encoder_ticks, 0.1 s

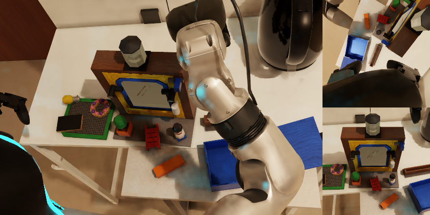R joints -64 -41 26 -10 -45 24 70, 340 -96 265, -9 9 -99, 83 55 -2, 51, tips -31 51 128, -30 110 124, -56 44 54. L joints 24 72 28 -8 -3 -15 -37, 212 270 170, -14 -32 -94, 92 -39 -1, 32, tips 7 67 131, 4 106 135, 43 41 59. Camera 22 -196 708, 44 27 -86, 21 -96 -20
1323,1579,2338,1938,1541,2319,2845,51,-31,51,128,-30,110,124,-56,44,54,2319,2869,2369,1952,2014,1874,1632,32,7,67,131,4,106,135,43,41,59

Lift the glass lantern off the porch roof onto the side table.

1242,1635,2383,2005,1529,2313,2852,60,-31,51,128,-30,110,124,-56,44,54,2319,2869,2369,1952,2014,1874,1632,29,7,67,131,4,106,135,43,41,59
